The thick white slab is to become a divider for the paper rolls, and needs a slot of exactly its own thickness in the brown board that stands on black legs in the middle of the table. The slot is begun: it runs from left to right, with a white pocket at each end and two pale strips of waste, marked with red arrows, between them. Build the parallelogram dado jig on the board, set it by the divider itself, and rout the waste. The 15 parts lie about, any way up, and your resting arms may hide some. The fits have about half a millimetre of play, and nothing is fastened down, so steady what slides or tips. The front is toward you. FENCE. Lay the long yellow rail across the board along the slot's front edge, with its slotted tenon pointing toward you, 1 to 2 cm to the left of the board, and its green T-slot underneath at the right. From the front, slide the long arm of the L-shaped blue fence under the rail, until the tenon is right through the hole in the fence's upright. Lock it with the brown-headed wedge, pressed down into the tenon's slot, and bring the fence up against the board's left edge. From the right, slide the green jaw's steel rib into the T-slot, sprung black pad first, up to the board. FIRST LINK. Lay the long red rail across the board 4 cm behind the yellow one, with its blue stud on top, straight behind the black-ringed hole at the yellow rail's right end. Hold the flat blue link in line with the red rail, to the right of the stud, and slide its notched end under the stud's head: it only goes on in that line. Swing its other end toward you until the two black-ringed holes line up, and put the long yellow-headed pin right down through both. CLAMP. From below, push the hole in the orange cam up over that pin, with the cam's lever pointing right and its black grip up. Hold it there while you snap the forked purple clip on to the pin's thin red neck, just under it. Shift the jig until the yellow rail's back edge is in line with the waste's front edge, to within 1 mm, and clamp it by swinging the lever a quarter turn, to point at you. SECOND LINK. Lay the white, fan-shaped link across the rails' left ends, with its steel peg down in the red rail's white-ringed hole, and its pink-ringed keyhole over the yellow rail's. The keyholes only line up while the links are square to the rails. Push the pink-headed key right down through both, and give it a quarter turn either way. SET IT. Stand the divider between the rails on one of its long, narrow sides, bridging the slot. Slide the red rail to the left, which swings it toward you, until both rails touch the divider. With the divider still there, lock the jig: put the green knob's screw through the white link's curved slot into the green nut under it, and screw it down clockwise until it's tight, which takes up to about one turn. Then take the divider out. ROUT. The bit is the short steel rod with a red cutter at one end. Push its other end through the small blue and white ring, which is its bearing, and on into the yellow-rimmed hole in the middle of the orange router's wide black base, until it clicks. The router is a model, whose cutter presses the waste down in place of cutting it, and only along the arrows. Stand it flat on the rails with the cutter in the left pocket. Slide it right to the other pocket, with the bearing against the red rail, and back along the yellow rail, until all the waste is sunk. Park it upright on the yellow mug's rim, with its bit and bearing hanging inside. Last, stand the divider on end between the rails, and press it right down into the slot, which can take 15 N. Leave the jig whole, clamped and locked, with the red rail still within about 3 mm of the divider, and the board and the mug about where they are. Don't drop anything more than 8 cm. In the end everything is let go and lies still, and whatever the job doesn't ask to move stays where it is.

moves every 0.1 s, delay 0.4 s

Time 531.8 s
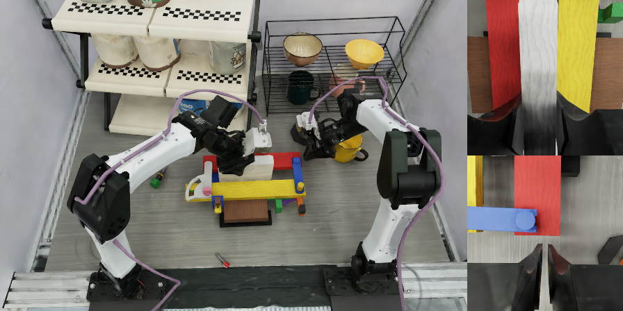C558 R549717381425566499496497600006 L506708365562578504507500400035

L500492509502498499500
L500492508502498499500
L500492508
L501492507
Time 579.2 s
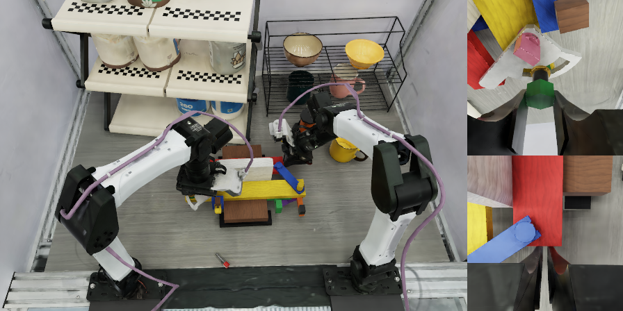C558 R533719376429571499497498600005 L470709350501600499480500402028

L500502500498528501490
L500501500498519501490
L500501500498510501490
L501501499499506500490
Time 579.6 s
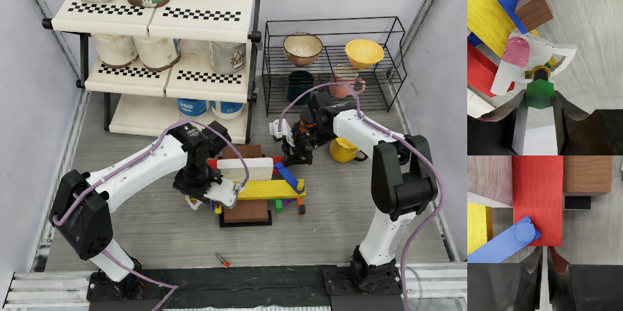C558 R533719376429571499497498600005 L470709349501600501453501412028

L501501499499504500490
L501501499499503500490
hold
hold
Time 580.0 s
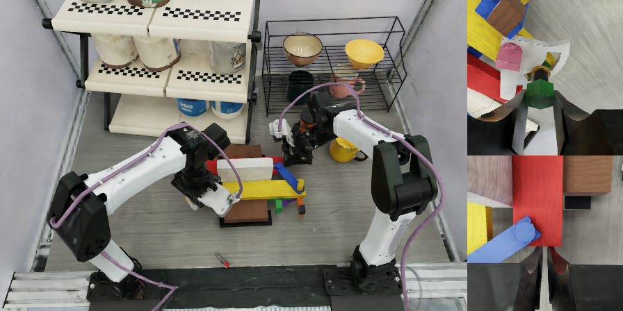C558 R533719376429571499497498600005 L470709349501600500438500421028

hold
hold
hold
hold
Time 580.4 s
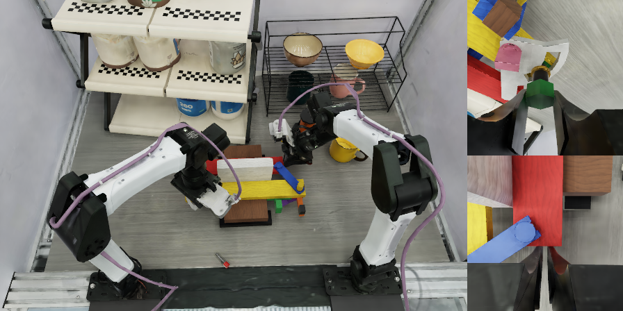C558 R533719376429571499497498600005 L470709349500600500436500423028

L500500499500508500490
L500499499500516499490
L500499499500523499490
L500499499501527500490
L500500499500528500490
L500502499499529501490
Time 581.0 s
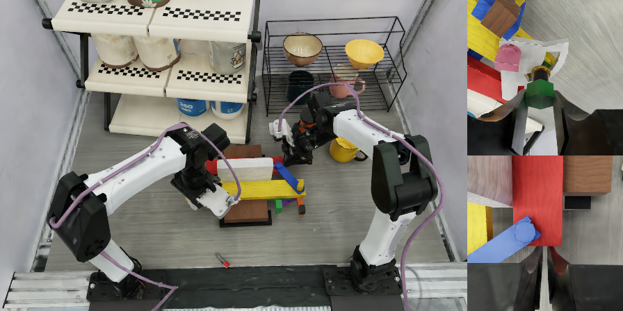C558 R533719376429571499497498600005 L470709349500600500434500425028

L500501499499521500490
L500501499499514500490
L500501499499507500490
L499501500499503500490
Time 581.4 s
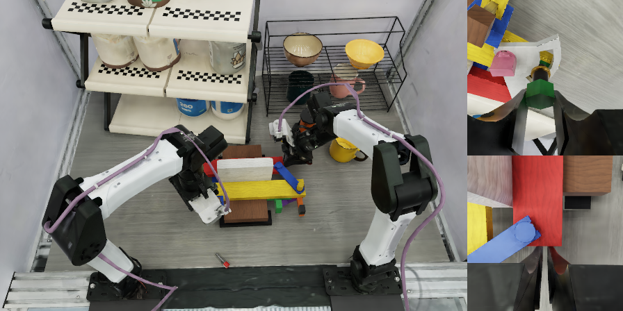C558 R533719376429571499497498600005 L470709349500600500418500443028

hold
hold
hold
L500500500500499499516
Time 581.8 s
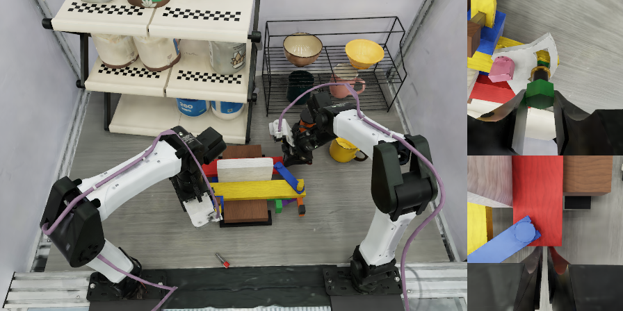C558 R533719376429571499497498600005 L470709349499600500410499456028

L500499500500498499516
L500499500500498500515
L503497501
L503496501
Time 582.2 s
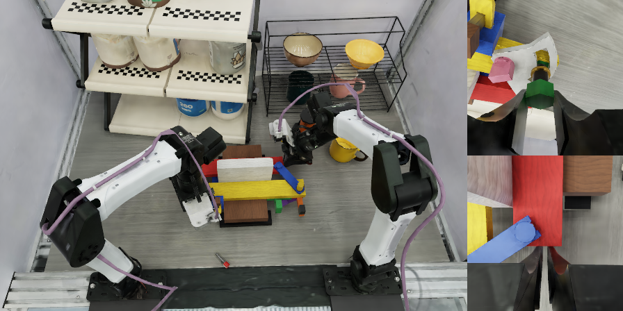C558 R533719376429571499497498600005 L470709349499600500410499457028

L503496501
L504496501
L504497501
L504497501
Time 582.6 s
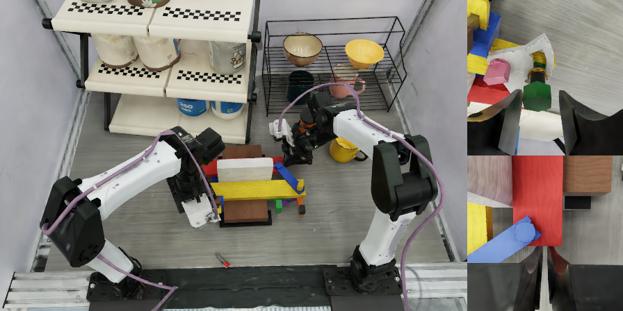C558 R533719376429571499497498600005 L469710349498600499410498457042

L503497501
L503497502
L503497502
L502498501
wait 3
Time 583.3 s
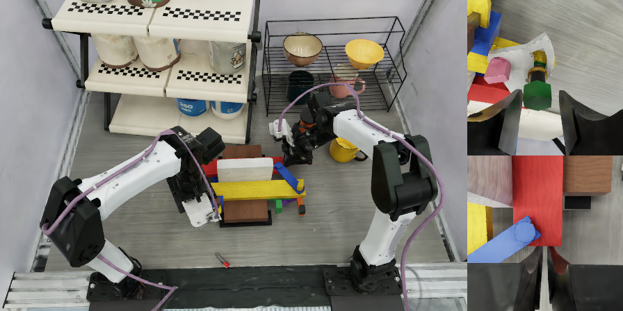C558 R533719376429571499497498600005 L469710349499600500410499455042

L499501500500488500500
L499500500500475499500
L499500501500465499500
L500500501500460499500
L500500500500458499500
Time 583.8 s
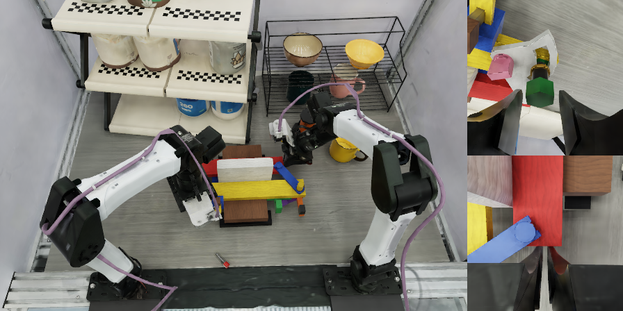C558 R533719376429571499497498600005 L469709350499600500411499454042

L500500499500456499500
L500500499500455499500
L500500499500455499500
L500500499500455499500
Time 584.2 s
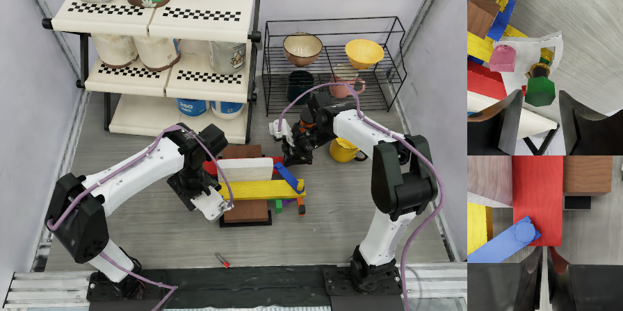C558 R533719376429571499497498600005 L469709350499600500428499431042

L500500498500455499500
L500500499500466499500
L499500500501478499500
L499500501501488499500
